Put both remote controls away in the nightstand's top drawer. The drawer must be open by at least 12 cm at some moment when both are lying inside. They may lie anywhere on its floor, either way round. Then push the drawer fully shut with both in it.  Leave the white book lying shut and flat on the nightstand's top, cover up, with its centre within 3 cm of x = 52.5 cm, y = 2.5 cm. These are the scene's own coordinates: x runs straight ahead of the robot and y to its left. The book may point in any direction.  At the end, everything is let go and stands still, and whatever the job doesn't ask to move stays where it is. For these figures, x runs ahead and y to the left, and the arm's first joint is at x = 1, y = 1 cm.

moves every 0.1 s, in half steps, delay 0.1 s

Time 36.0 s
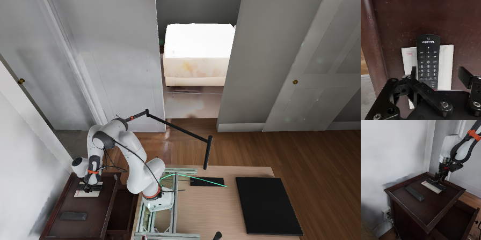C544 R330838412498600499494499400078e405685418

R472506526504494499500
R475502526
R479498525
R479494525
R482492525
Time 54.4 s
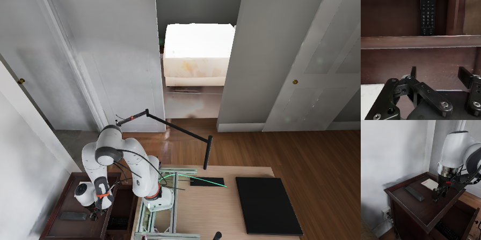C544 R358833364499600499497499400078e414673388

R401504505
R421504505
R415506505502502496500
R411506507
R398504507
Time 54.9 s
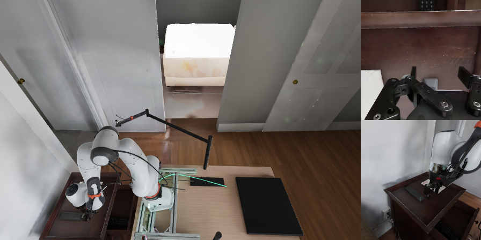C544 R345833363499600499496499400078e408677389

R416504510
R415504511
R409504511502502496500
R399502512
R417502511
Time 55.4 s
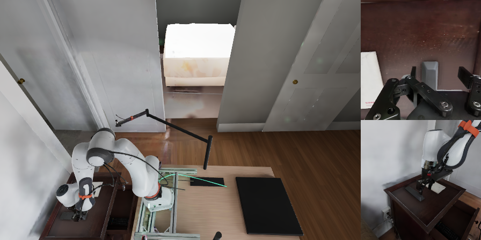C544 R331834363499600499495499400078e401681391

R426516511
R436526510
R440530512
R444528511
R454526510
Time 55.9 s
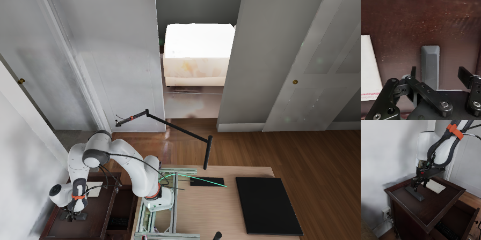C544 R321837363499600498493498400078e395686392

R463524510
R470520512
R471518513
R473516515506498500500
R473514515506498500500
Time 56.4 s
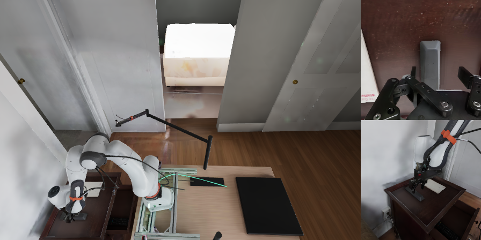C544 R317841363500600497493497400078e390691392

R473514515e483520511
R474508513e485516511
R475504512
R478500512
R480496513
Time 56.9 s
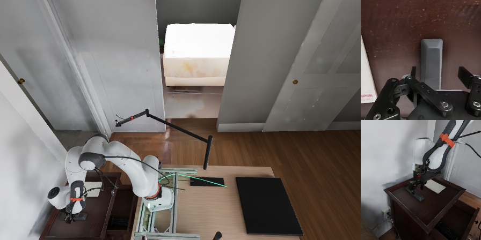C544 R316844363500600498495498400078e388693392

R481496512
R483494513
R485496511
R493498507
hold
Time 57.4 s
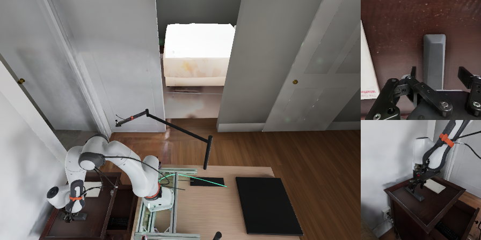C544 R314843365499600500494500400078e388693393

hold
hold
hold
hold
hold
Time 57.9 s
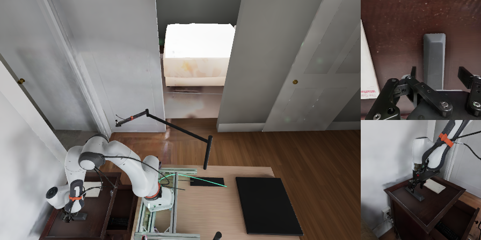C544 R314843365500600500494500400078e387694393

hold
R504510499500494500500
R506522495500488500500
R506538495500488500500
R505550493499492501500
R497548494499494501500
R492544494
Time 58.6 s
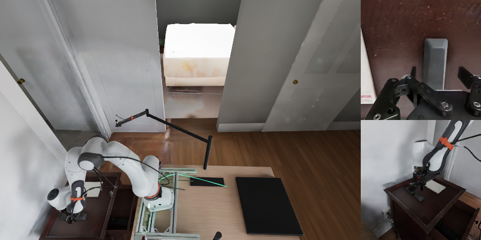C544 R316848364502600500498501400078e386696394

R487532498498498504500
R486520497498498507500
R485512498498498507494
R487506498500498506494
R489504500500498506495
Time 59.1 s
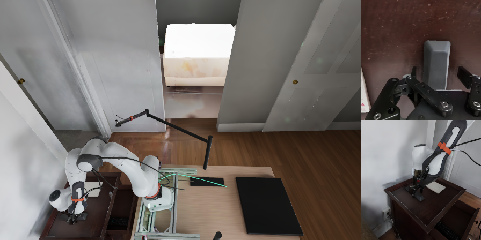C544 R316852364503600500498500400074e383700394

R490502498500498506500
R492504500500498506500
R493504498
R496502498
hold
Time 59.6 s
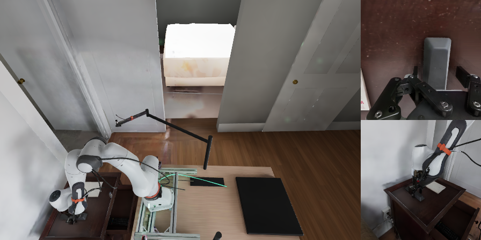C544 R315853364501600500499500400072e383700393

hold
hold
R501500501500500500460
R503500500500500500460
R503500500500500500460
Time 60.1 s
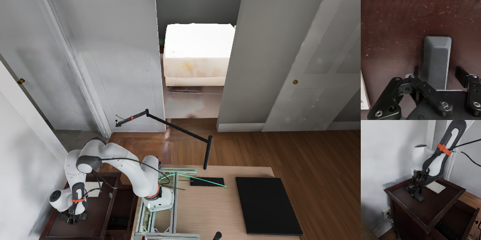C544 R314853364500600500499500400065e383700392

R503500500500500500460
R503500500500500500460
R503500500500500500460
R503500500500500500460
R503500500500500500460
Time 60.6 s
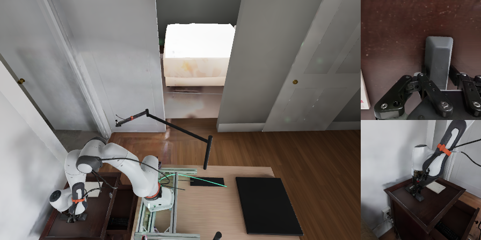C544 R314853364500600500499500400046e383700392

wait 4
R503470500
R503440500
R520402504500500497490
R537368507499500493490
R567378520502500487490
R592400532503498483490
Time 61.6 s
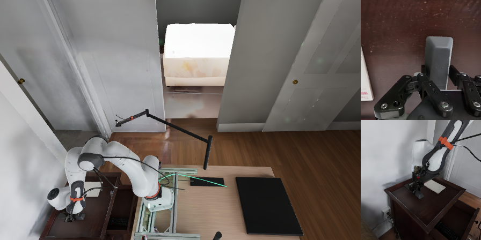C544 R315844363500600498498498400046e387694393

R609428535504498480490
R616448534502498479490
R616458531501498477490
R613460531502498479490
R611458531502498479490
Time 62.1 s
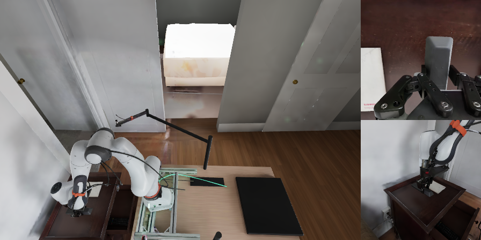C544 R332835368510599499498499400046e398684395

R609456530502500479490
R608454531502500479490
R608454531502498479490
R608456531504498480490
R605458531504498480490
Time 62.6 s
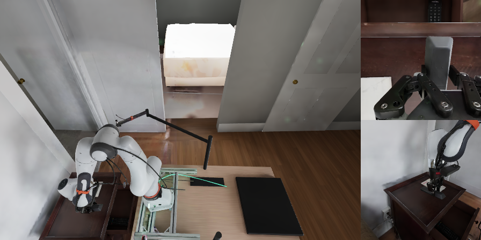C544 R350832372522597498498498400046e407678395

R606460530502498479490
R606460530501498477490
R606462530501498477490
R606462530502498476490
R605464528504498475490
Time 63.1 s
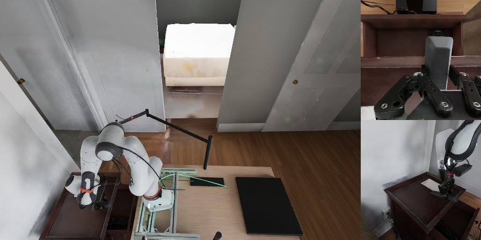C544 R368829376535594498498498400046e415673393

R604466527502498473490
R602468525502498473490
R602468525500498473490
R602470525500498473490
R595470523501498475490
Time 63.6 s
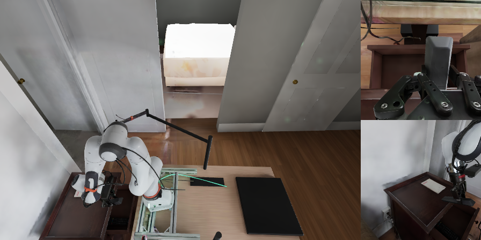C544 R387827380549587499499499400046e420670391

R584472520501500477490
R571472518501500480490
R559474516501500483490
R548474516499500484490
R533476513500500489490
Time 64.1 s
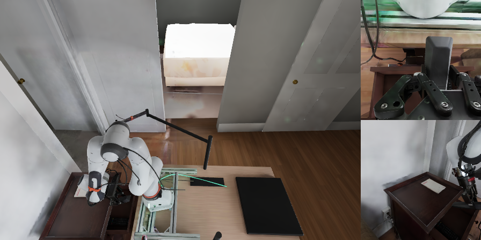C544 R401826383559581499499500400046e423669390

R526476511499500490490
R524476511499500490490
R525476512499500490490
R525478512499500490490
R525478512500500492490
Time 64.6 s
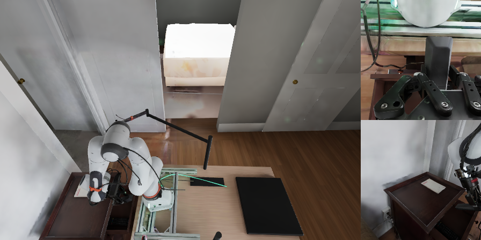C544 R405825384562578499499499400046e423669390

R525478512500500492490
R519478512500500492490
R512478510500500494490
R507478510
R507478510
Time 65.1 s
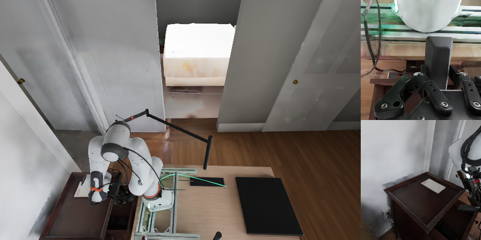C544 R408825384564577499499499400046e424669390

R507478510
R505478509
R504482507
R501488501
R501494499
R500498497
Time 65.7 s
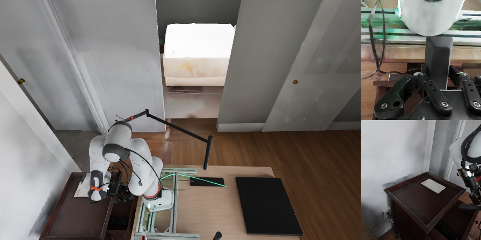C544 R409823386565576499499500400046e426668389

R500500497
hold
hold
hold
R490530498500502497490
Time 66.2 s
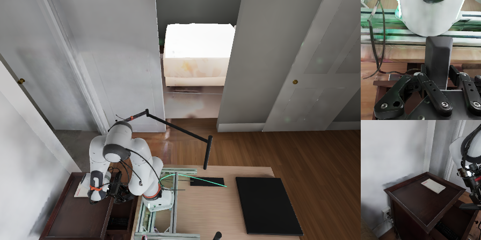C544 R409822386565576499499500400046e425669390

R479558498500502494490
R469586499500502492490
R461608496500502492490
R458620493497504491490
R456626491499504493490
R455628490
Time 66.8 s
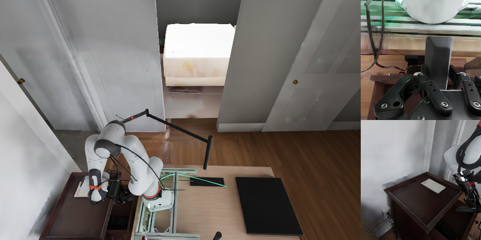C544 R405833387568573500501499400046e411676399

R456626491501504499490
R455622493504502513490
R453618497505502526490
R462598500506502536490
R467578500506502541490
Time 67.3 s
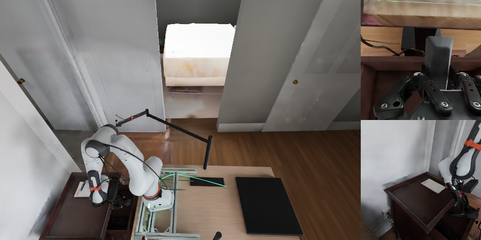C544 R396851385563578498499498400046e395689407

R476560501505500544490
R480548499504500545490
R485542498504500545490
R485536495502502547490
R486538494502502547490
